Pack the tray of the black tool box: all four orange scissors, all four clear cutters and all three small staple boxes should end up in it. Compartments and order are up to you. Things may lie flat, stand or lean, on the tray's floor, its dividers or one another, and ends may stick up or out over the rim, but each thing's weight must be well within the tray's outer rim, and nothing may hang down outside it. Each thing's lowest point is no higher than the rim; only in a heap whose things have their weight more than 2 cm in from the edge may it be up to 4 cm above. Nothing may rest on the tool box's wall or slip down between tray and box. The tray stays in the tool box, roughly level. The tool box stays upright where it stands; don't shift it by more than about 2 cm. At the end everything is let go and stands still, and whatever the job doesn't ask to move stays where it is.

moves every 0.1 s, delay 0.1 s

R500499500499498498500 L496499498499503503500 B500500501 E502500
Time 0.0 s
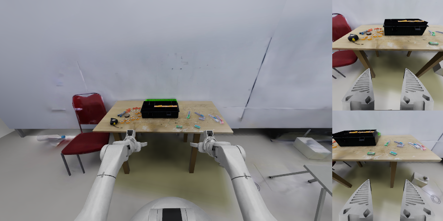C530 R554663406499565576600501501118e548603260 L445663407499566575600500501119e433602262 E500530

R500498500498497497500 L492499496497506506500
R501497501498495495500 L485497494495509509495
R501496502498494495500 L481495494495511511495
R503495502496491493492 L475494493494515514491
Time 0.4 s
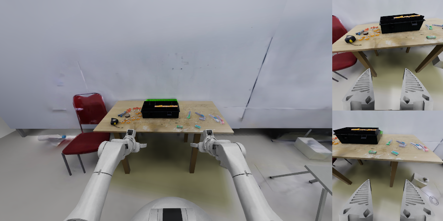C530 R554662406498567574600497506118e551603262 L443664405502569572599507491115e426600264 E500530

R504494503495488492492 L471494491493518515494
R506493504495487491490 L465492491493520515491
R508494504495486491495 L464491492493521515495
R508493504496485492492 L464490492494521514492
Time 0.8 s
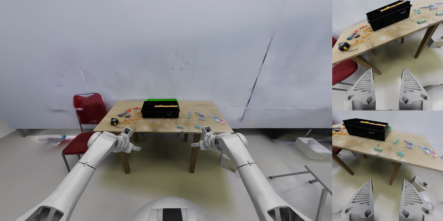C530 R552661406492573568596488524106e561602268 L436663400507577563590522463103e408590270 E500530

R510492504496486492495 L465489494495521513495
R508493504496486492492 L467490493495522513491
R508492505497485492495 L467490494495522512494
R509491505497485491492 L465488495496522512491
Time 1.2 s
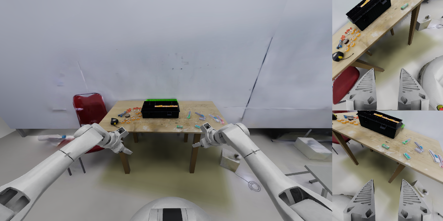C530 R553660406486578561587481545096e574597276 L426661395513584552569530434092e392573274 E500530

R508490506497485491494 L467488495497523512494
R508488508498485491491 L469489495497524512491
R509487509498485490495 L470489494497524512495
R508488508497485490492 L470488494497523512492
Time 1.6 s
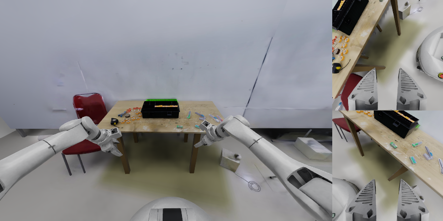C530 R554658406482583553572475564085e584590283 L415659391515590542539534414080e385559277 E500530

R508487509497486489495 L471489494497523512495
R507486510497486489492 L473490494497524512491
R505485510497485489495 L474490494497524512494
R505485511497485489491 L475490493497524512491
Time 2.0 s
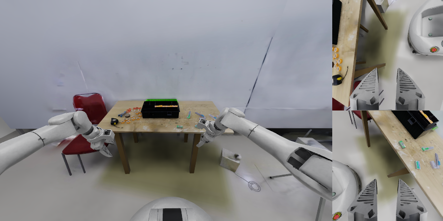C530 R555657406484589543553471580074e589581292 L404657387512594532502532405069e383551280 E500530

R504485510496484488494 L475490493497524511495
R503486510496484488492 L475490493496525511492
R501485511496484489495 L475490493496525512495e503480516
R500486510495484490492 L478490494495525511491e505480519
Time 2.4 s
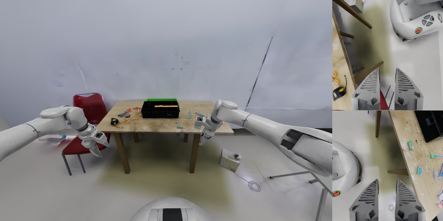C530 R557654407491594533528470591063e588572301 L394656382506597522465522409058e384545284 E500530

R499486509494484490495 L475485498496525510494
R498488508495485492493 L477487496495525508491
R497489507496486494500e488476519 L480490493494525507495
R498492505496490496500e492479515 L485491496495520505495
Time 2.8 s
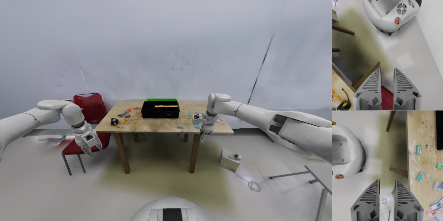C530 R557652408497597523505477597054e583565309 L384653379498599513434508426046e387539292 E500530

R499488509498493497500 L490492499496516503500
R498491506499494498500 L493494500497512502500
R498496502498494499500 L495494500498510501500
R500498501499497499500 L498496501499506500500e508488511
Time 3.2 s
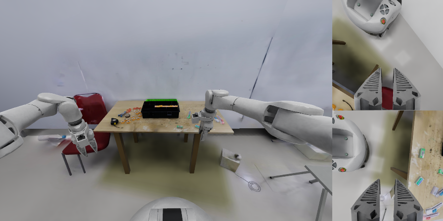C530 R557650409499598519494481598052e580559313 L379651377495600507419501441043e392536300 E500530

R499498501e501495502 L501497501e504491506
Re503496501 L502494505
R501497502 L501496503
R501498501 L501498502
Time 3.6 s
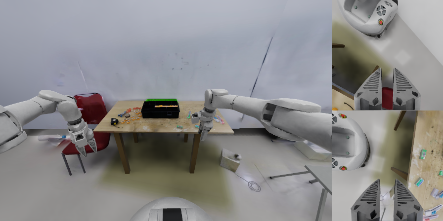C530 R557649409499598519492481598052e579558314 L379651377496600506417500444043e394533302 E500530

hold
hold
hold
B504502498
B509504495
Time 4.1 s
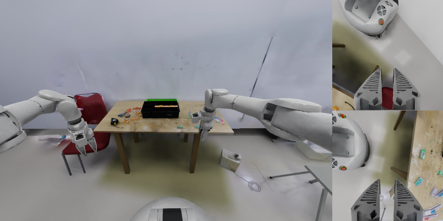C530 R557649410499598519492481598052e579558314 L379650377496600507417500444043e394533302 E500530

B513507493
B517509492
B519510491
B520510491
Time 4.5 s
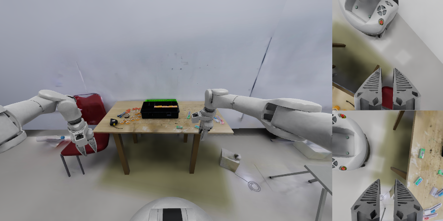C530 R561652410499598519492481598052e584560315 L383653377496600507417500444043e399535302 E500530

B521510491
B521511491
B521511491
B521511491
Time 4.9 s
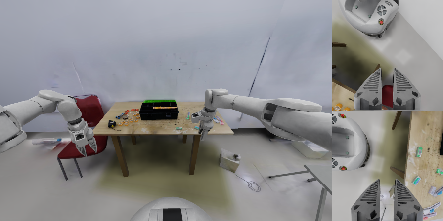C530 R561648413499598519492481598052e583557318 L382649381496600507417500444043e398532306 E500530

B521511491
B520511491
B520511490
B520511490
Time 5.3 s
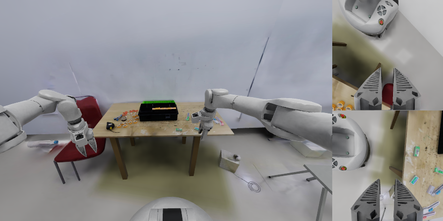C530 R559649414499598519492481598052e580557318 L380650382496600507417500444043e395532307 E500530

B520510490
B521510491
B521510491
B521511491
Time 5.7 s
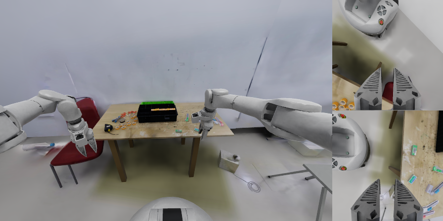C530 R562649412499598519492481598052e584558316 L384650379496600507417500444043e399533304 E500530

B521511491
B521511491
B520511491
B520511491
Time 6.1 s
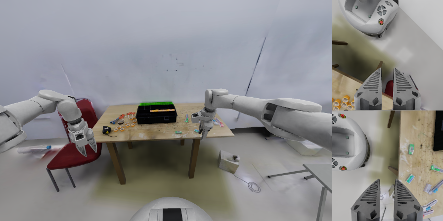C531 R558656412499598519492481598052e581564316 L380657379496600507417500444043e396539304 E500530

B520511491
B520511491
B521511491
B521511491
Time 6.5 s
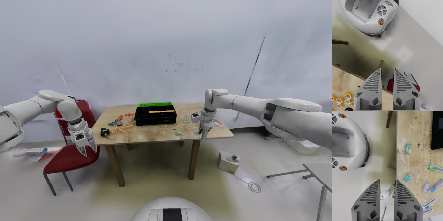C530 R560651413499598519492481598052e582559317 L382652381496600507417500444043e397534306 E500530

B521511491
B521511491
B520511491
B520511491
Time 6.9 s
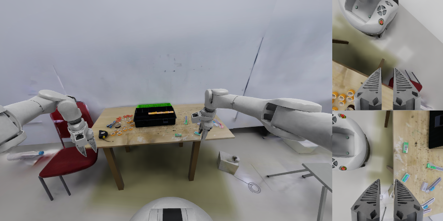C529 R561647414499598519493481598052e582555318 L382648384496600507416500445043e397531308 E500530

B520511491
B520511491
B521511491
B521511491
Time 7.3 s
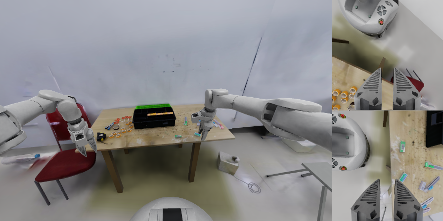C530 R563653414499598519492481598052e585562318 L385654382496600507417500444043e400537307 E500530

B521511490
B520511490
B520511491
B520511491
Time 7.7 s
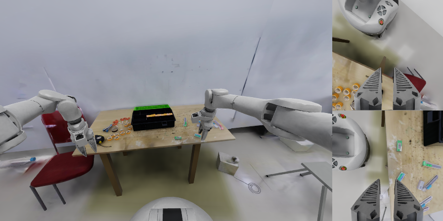C531 R562654411499598519492481598052e584562315 L384655377496600507417500444043e399538302 E500530

B520511491
B520511491
B520511491
B521511491
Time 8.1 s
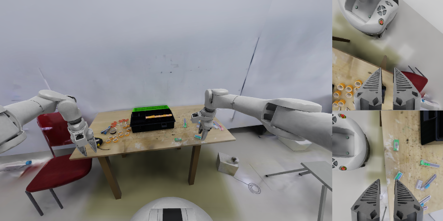C530 R561647413499598519492481598052e583556318 L383648381496600507417500444043e398531306 E500530

B521511491
B521511491
B521511491
B520511491
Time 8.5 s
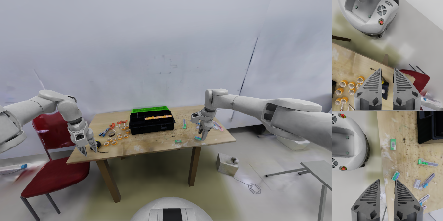C530 R561649412499598519492481598052e583558317 L383650379496600507417500444043e398533304 E500530

B520511491
B520511490
B520511490
B520511491
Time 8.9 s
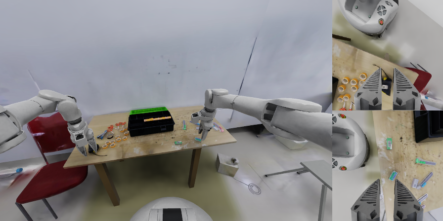C531 R564650412499598519491481598052e587559316 L386652377496600507418500443043e402534303 E500530

B520511491
B520511491
B520511491
B520511491
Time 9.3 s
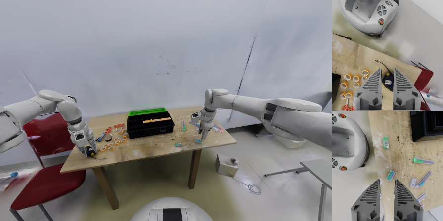C530 R559645411499598519492481598052e581553316 L381646379496600507417500444043e396528304 E500530

B520511491
B520511491
B520511491
B521511491
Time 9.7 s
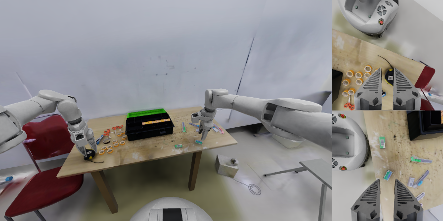C530 R561646412499598519491481598052e584555317 L383647378496600507418500443043e399530303 E500530

B521511491
B521511491
B520511491
B520511491
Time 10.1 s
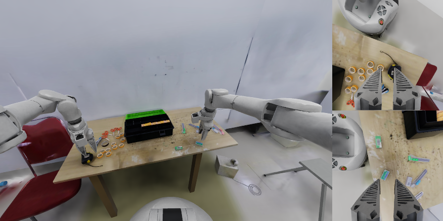C531 R564650412499598519491481598052e587559317 L386652378496600507418500443043e402534303 E500530

B520511491
B520511491
B520512490
B520512490
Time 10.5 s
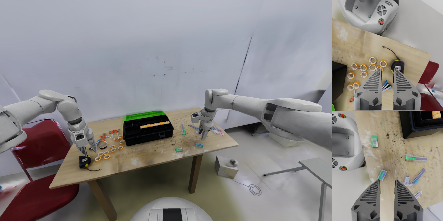C530 R567647413499598519492481598052e589556318 L389649381496600507417500444043e405531305 E500530

B520512491
B520511491
B520511491
B520511491
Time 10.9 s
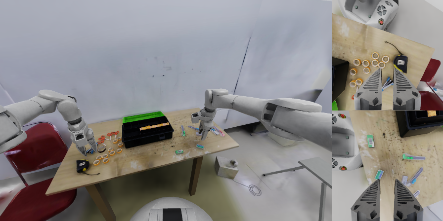C531 R562647411499598519492481598052e583556315 L383649378496600507417500444043e398531303 E500530

B520511491
B520511491
B520511491
B520511491
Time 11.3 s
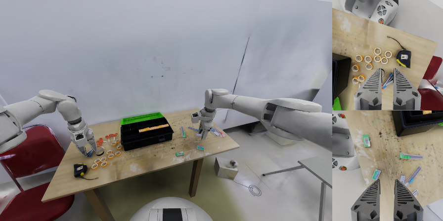C530 R557650412499598519492481598052e578558317 L378651380496600507417500444043e394533305 E500530

B520512491
B520512491
B520512490
B520511490
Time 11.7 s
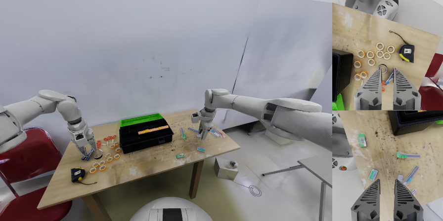C530 R567646415499598519491481598052e590555320 L389647380496600507418500443043e405530305 E500530

B520511491
B520511491
B520511491
B520512491
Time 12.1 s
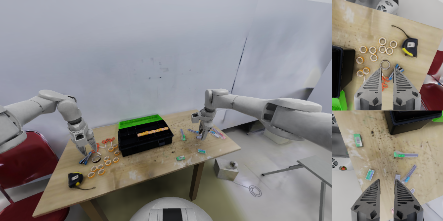C530 R561649413499598519493481598052e582558317 L383651381496600507417500445043e397533306 E500530

B520512491
B520512491
B520511491
B520511490
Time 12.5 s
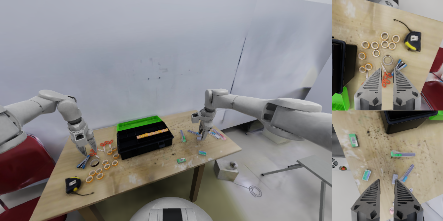C530 R559650410499598519492481598052e581558314 L381651377496600507417500444043e396533302 E500530

B520511491
B520511491
B520512491
B520512491
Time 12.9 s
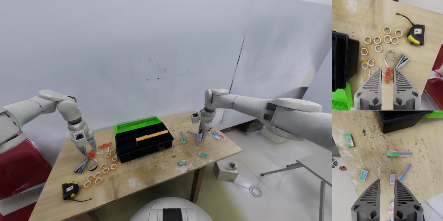C531 R559657411499598519492481598052e582565315 L381658378496600507417500444043e397541303 E500530

B520512491
B520511491
B520511491
B520511491
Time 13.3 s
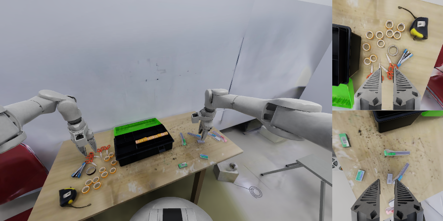C531 R558652412499598519494481598052e579561316 L379654382496600507416500445043e393536307 E500530

B520511490
B520512491
B520512490
B520512491
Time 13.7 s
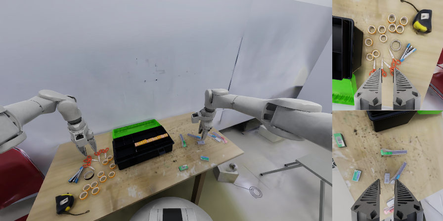C530 R563649413499598519492481598052e585557317 L385650380496600507417500444043e400533305 E500530

B520512491
B520511491
B515509493
B511507496
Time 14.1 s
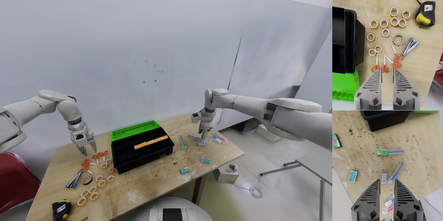C530 R562650412499598519492481598052e584558316 L384651380496600507417500444043e399533304 E500530

B506505498
hold
hold
hold
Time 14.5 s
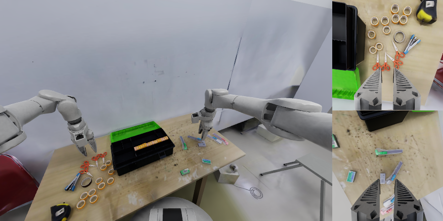C529 R562646413499598519492481598052e584555318 L384647381496600507417500444043e399530306 E500530

hold
R500513496499501500489 L503513499500500500489
R500525493498503500489 L507525499500501500489
R498522492498502500495 L505522497
R497520492498501500500 L505519497
R498519493498502500500 L504519498
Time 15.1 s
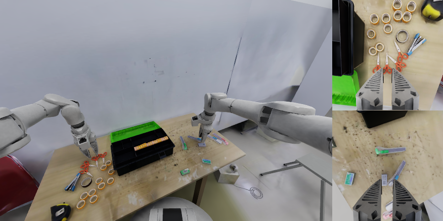C529 R563652412500598517495483598040e582557317 L386653382496600507417501445030e401532307 E500530

R498520492e494502500 L504520497
R497515494e498500500 L503515497
R499508500 L501513498
R498507501 L500511498
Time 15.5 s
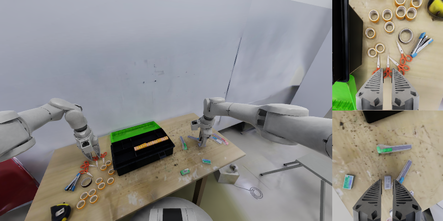C529 R563659410501599516497484599040e580558317 L387659382496600507417501445030e402534308 E500530

R497509499 L500509498
R497508498 L499507498
R497507498 L499507498
R497507498 L499507499
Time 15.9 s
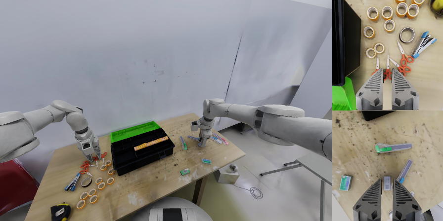C529 R563661410501599516497484599040e578559317 L388662381496600507417501445030e404535310 E500530

R497505498 L499506499
R498504498 L500503499
R498504498
R498504498 L500502499
